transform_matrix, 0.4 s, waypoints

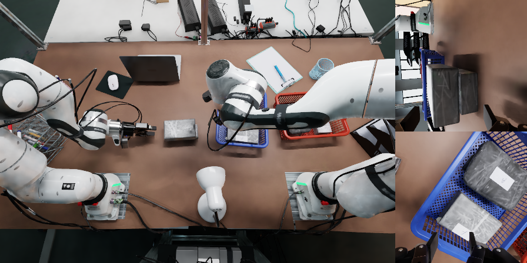R 291 -104 201, -4 -25 -97, 50 -84 20, 48. L 289 282 65, 3 -94 -34, -2 34 -94, 88. Camera -11 34 933, 32 2 -95, 0 -100 -2
right matrix: 0.864 0.502 -0.040 0.291 0.478 -0.842 -0.252 -0.104 -0.160 0.198 -0.967 0.201; gripper: 0.048
left matrix: -1.000 -0.016 0.025 0.289 -0.029 0.344 -0.938 0.282 0.006 -0.939 -0.344 0.065; gripper: 0.088

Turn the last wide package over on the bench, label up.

right matrix: 0.068 0.997 -0.026 0.290 0.971 -0.072 -0.228 -0.100 -0.229 -0.010 -0.973 0.202; gripper: 0.031
left matrix: -1.000 -0.018 0.025 0.289 -0.030 0.344 -0.938 0.282 0.008 -0.939 -0.344 0.065; gripper: 0.089
